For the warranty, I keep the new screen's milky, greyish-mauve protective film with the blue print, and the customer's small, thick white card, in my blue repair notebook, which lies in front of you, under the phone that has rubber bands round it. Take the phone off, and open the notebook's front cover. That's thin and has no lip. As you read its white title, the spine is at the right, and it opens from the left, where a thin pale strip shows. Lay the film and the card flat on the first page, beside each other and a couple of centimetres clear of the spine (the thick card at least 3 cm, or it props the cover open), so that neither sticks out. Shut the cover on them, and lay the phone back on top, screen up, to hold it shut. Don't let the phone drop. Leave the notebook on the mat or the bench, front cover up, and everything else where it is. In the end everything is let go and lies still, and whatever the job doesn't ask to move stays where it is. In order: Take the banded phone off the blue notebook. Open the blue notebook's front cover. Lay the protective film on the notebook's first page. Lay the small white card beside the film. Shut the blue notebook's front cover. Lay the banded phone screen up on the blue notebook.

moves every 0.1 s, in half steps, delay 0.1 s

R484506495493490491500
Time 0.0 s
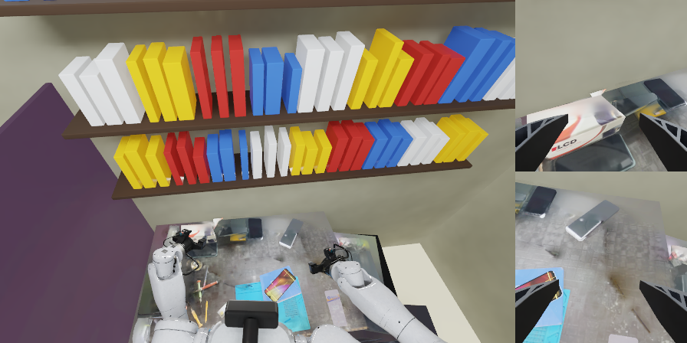C548 R572766352484581556597502526089e618687252 L427765386528557577595496469090e434759268

R467510493488478481500
R439512493477458472500
R431516490469444463500
R424510503480454480500
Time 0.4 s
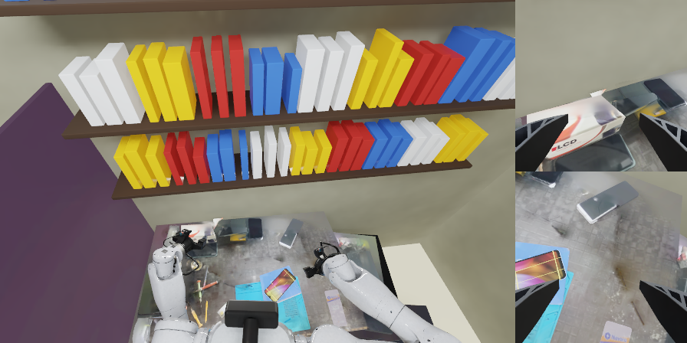C548 R565770349489591540588491546089e618690262 L427765386528557577595496469090e434759268

R454506502482462484500
R469516491471450472500
R469522485463428463500e430354661
R470526485460414457500e395344676
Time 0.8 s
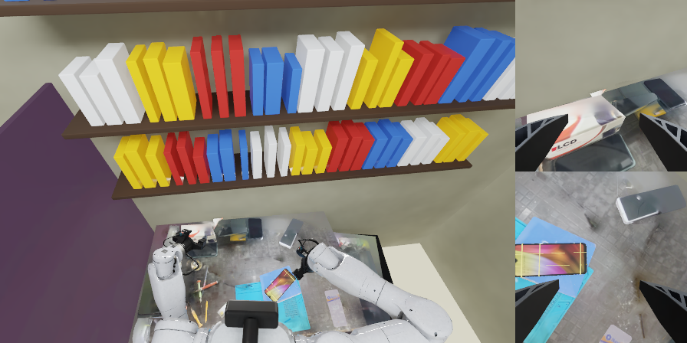C548 R551772348486596523570493572089e613687283 L427765386528557577595496469090e434759268

R481526490471410462500e381364645
R469528493480414476500e385410607
R459536488491418487500
R453538488499418494500
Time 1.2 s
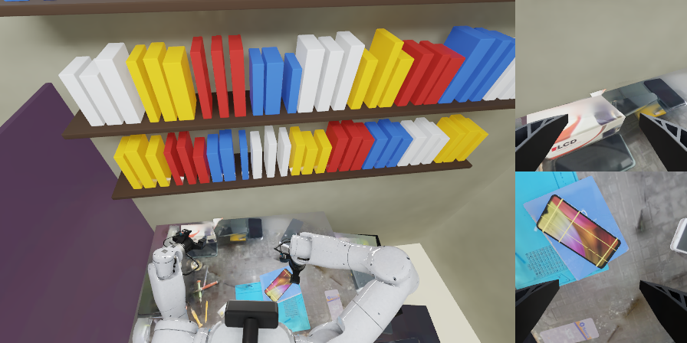C548 R543778345499600501513499599089e594665309 L427765386528557577595496469090e434759268

R450544478498420498500
R448546479498420498500
R448552481500424498500
R450554480500428498500
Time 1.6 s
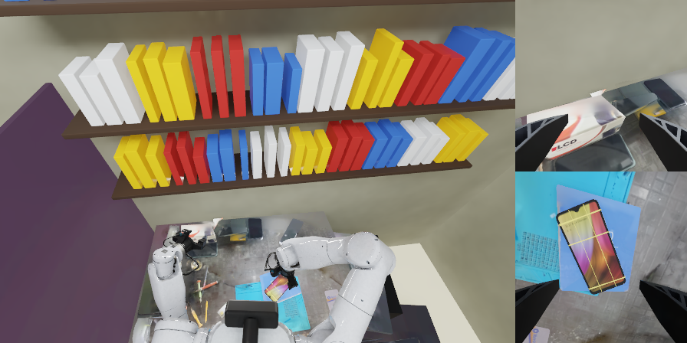C548 R532786343499600501456499590089e580663319 L427765386528557577595496469090e434759268

R460544483498450498500
R473532488498468498500
R486516497500484500500
R496506498
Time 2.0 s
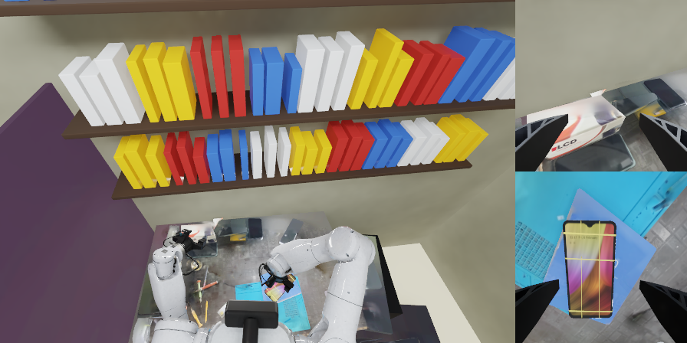C548 R525794340500600500430500571089e570666325 L427765386528557577595496469090e434759268

hold
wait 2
R512510497
R524518494500502500500
R523538492
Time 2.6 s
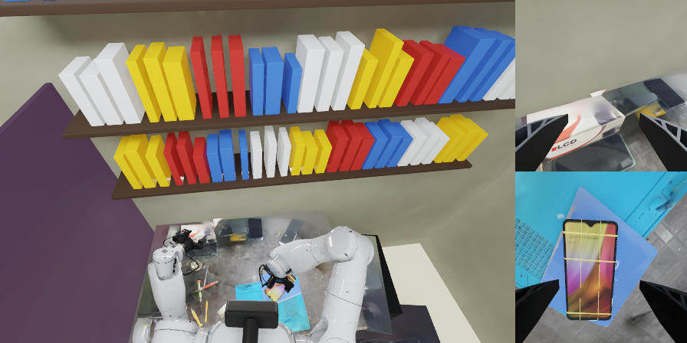C548 R526796340500600500429500570089e569667325 L427765386528557577595496469090e434759268

R517556492500504500500
R512550495
R506536497
R500524502
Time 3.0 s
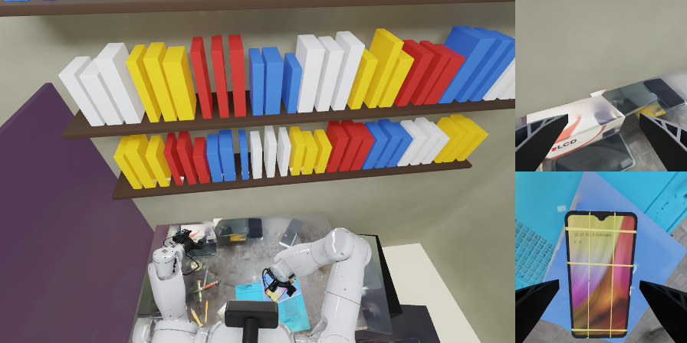C548 R529805338499600500430500571089e570673327 L427765386528557577595496469090e434759268

R500518500
R500508500
R502502502
hold
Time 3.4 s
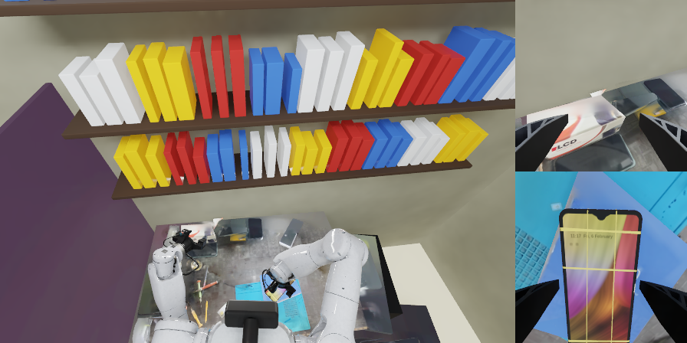C548 R528808338500600500430500571089e569676328 L427765386528557577595496469090e434759268

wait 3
R500502500
R500504500
R500504500
hold
R500504500
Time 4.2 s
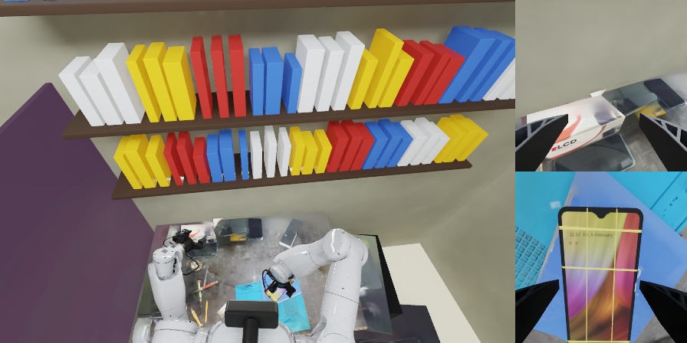C548 R529808339500600500430500572089e569676328 L427765386528557577595496469090e434759268

R500504500
R500504500
R500504500
R500504498
R500500500
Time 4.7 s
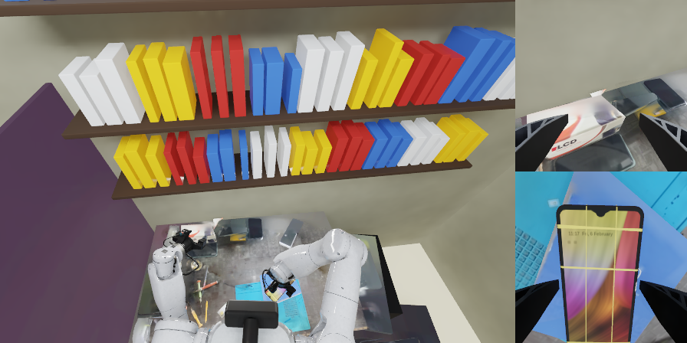C548 R529809339500600500430500572089e569677328 L427765386528557577595496469090e434759268

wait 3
R500500500500500500473
R500500500500500500473
R498500502500500500483
R498500500500500500487
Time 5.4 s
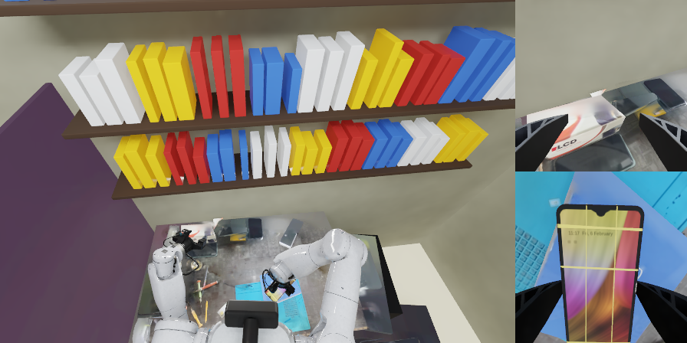C548 R529809339500600500430500572076e569676328 L427765386528557577595496469090e434759268

R498500500500500500487
R498500500500500500487
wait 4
R500484500
R500468500
R526452516500494500490
R551444530500488500490
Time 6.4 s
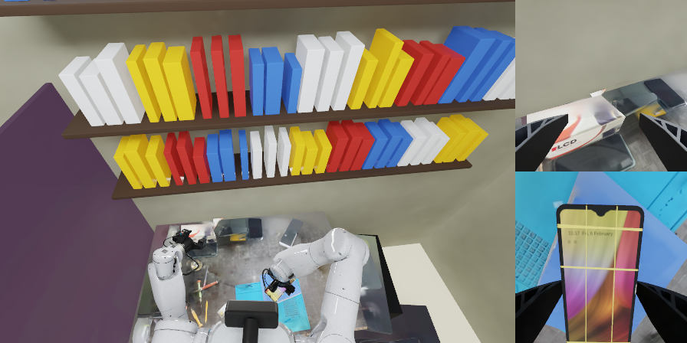C548 R529805339500600500429500570076e570673327 L427765386528557577595496469090e434759268

R585466553502480500490
R602490561500470500490
R618504566502468498490
R615504568502468498490
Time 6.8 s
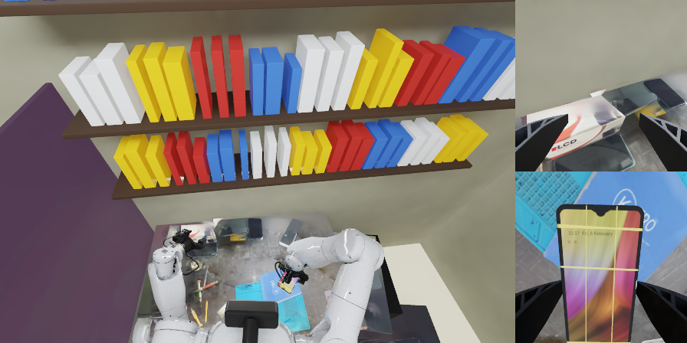C548 R545799349499600500417499555076e576667323 L427765386528557577595496469090e434759268

R614506566500472498490
R613506568502474498490
R593526552502486498490
R572546540
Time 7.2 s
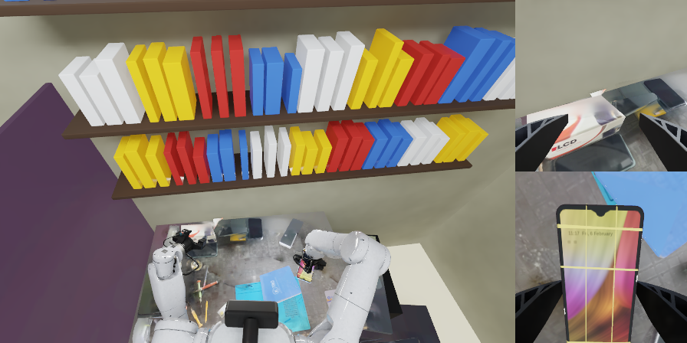C548 R566801363499600501407499536076e580669321 L427765386528557577595496469090e434759268

R540548517
R521538506
R506526501
R500518502
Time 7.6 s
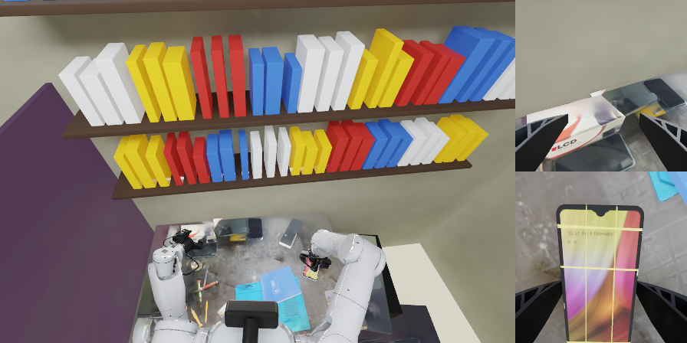C548 R574810366500600500407499536076e580677323 L427765386528557577595496469090e434759268

R500508502500500500515
R500504500500500500515
R500500500500500500512
hold
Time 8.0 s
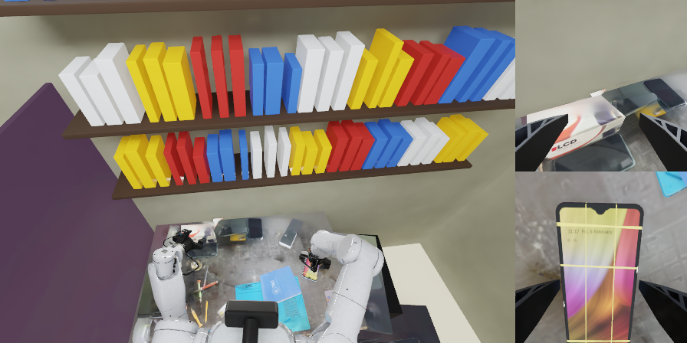C548 R574811366499600501407499536088e580679324 L427765386528557577595496469090e434759268

hold
hold
R500482498
R500462498
R480440480498500504500
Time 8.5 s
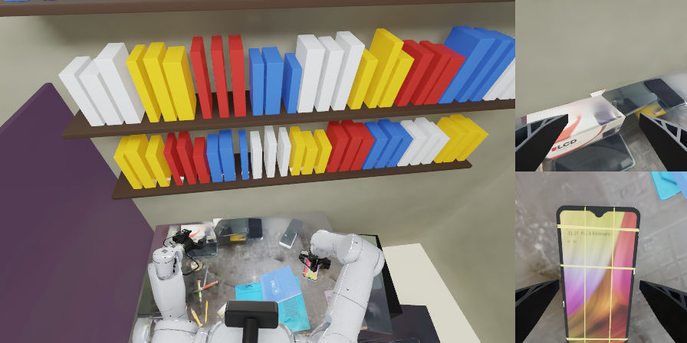C548 R573809366499600501407499536089e580677323 L427765386528557577595496469090e434759268

R458430456499500508500
R429452430497500514481
R412480412496500520481
R401494403494500525488
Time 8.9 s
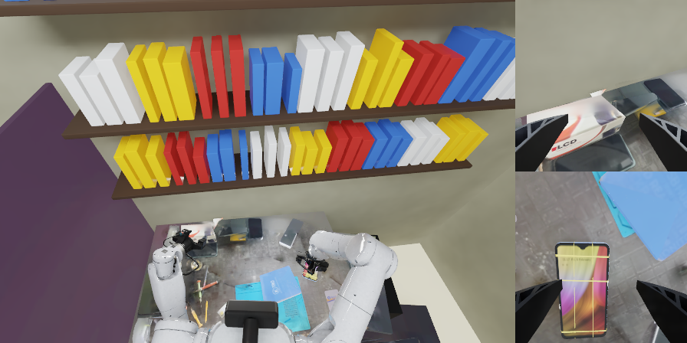C548 R563799357492600500407493535078e583666318 L427765386528557577595496469090e434759268

R401494405496500524500
R401494406496500524500
R403496404496498524500
R412496414496498520500
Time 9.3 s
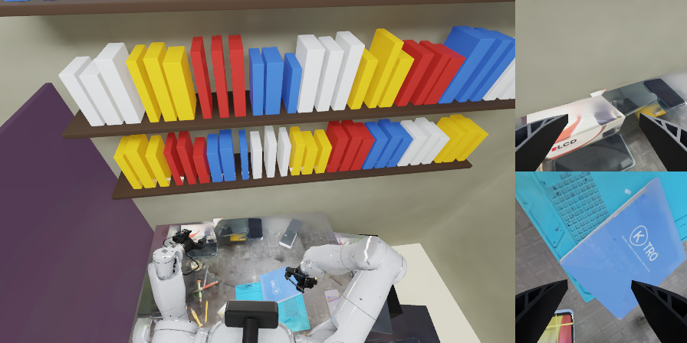C548 R542798338475597498409478535071e587665315 L427765386528557577595496469090e434759268

R420496419495500514500
R441496443497500510500e510518499
R458498458497500508500e508516499
R482500482
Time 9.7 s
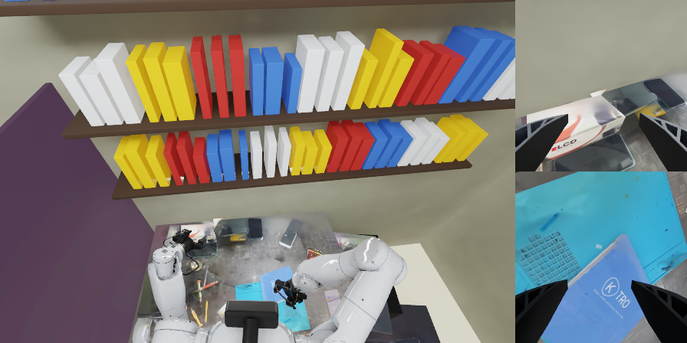C548 R528797324466594496411470535071e589667315 L427765386528557577595496469090e434759268

R493500493
hold
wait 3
R500514502500498500500
R499530506
